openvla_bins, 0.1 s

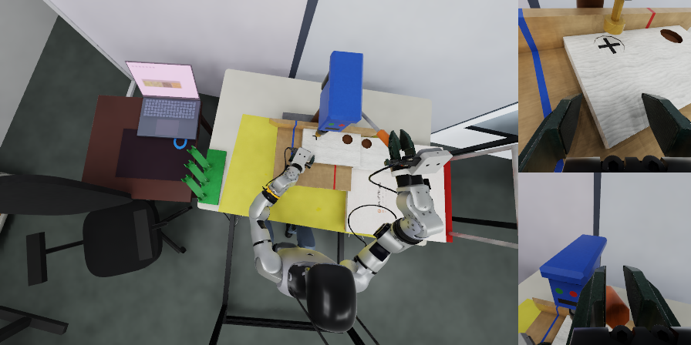R 350 -96 447, -8 -98 18, 99 -10 -7, 17. L 207 -85 781, 53 -64 56, 84 49 -24, 60. Camera 884, 0 -13 -99

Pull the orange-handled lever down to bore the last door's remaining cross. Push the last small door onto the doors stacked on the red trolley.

128 128 132 128 129 129 49 127 128 130 128 128 128 191
